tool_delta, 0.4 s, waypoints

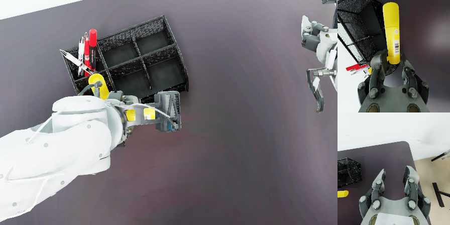R 267 701 384, -9 56 82, 99 1 11, 51. L -81 827 243, 17 91 38, 6 38 -92, 31. Camera 914, 0 96 29, 100 0 0

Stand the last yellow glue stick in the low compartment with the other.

R500500500500500500499 L481451430516478546469
